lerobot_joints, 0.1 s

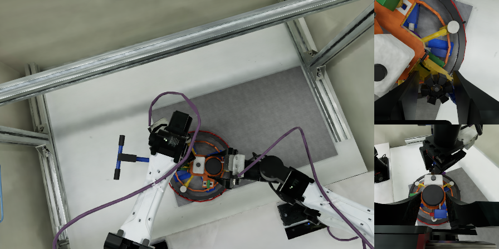R joints 41 72 28 27 -25 -8, 232 -13 151, 38 89 -27, 92 -38 3, 62. L joints -36 114 99 -78 0 -51, 267 86 120, -2 2 -100, -27 96 3, 51. Camera 233 70 956, 18 -5 -98, -28 -96 0
{"right_j1.pos": 40.9, "right_j2.pos": 72.1, "right_j3.pos": 28.2, "right_j4.pos": 27.0, "right_j5.pos": -25.3, "right_j6.pos": -8.4, "right_grip.pos": 72, "left_j1.pos": -35.5, "left_j2.pos": 114.4, "left_j3.pos": 99.2, "left_j4.pos": -77.9, "left_j5.pos": -0.3, "left_j6.pos": -50.8, "left_grip.pos": 59}

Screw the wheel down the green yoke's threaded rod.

{"right_j1.pos": 40.9, "right_j2.pos": 72.1, "right_j3.pos": 28.2, "right_j4.pos": 27.0, "right_j5.pos": -25.3, "right_j6.pos": -8.3, "right_grip.pos": 25, "left_j1.pos": -33.8, "left_j2.pos": 107.5, "left_j3.pos": 92.3, "left_j4.pos": -75.0, "left_j5.pos": 0.3, "left_j6.pos": -85.6, "left_grip.pos": 59}
